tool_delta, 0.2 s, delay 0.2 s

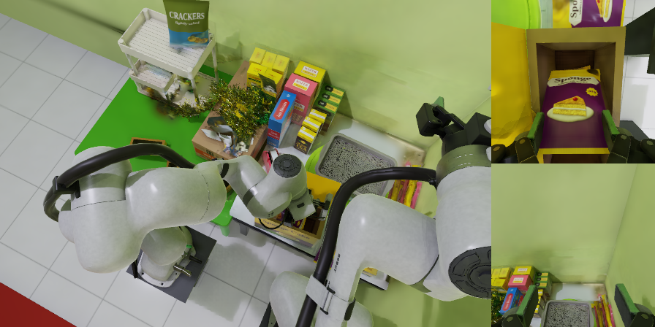R 379 498 305, 39 42 82, 90 0 -43, 91. L 163 1079 282, 19 98 -7, -34 0 -94, 72. Camera 1239, 0 92 39, 100 0 0

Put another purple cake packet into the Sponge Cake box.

R500500500500500500500 L492504495499511502519
